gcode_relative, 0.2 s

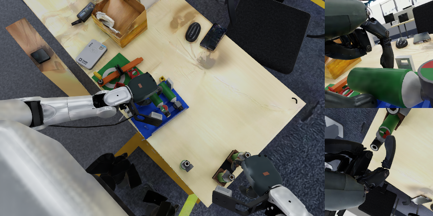R 335 -213 184, -10 6 -99, 52 85 0, 36, tips 23 103 129, 3 150 141, -23 94 76, -48 99 82, -69 120 74. L 387 179 81, 33 -12 -94, -92 21 -35, 33, tips 20 -63 79, 9 -139 139, -18 -102 65, -33 -120 76, -54 -128 64. Camera 180 -41 901, 23 20 -95, 66 -75 0

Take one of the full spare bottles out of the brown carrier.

T1 G91 G1 X0.8 Y1.2 Z0.9 A0.2 B0.0 C0.0 S42.2
T2 G91 G1 X0.0 Y0.2 Z-9.8 A0.6 B-0.3 C0.4 S0.0
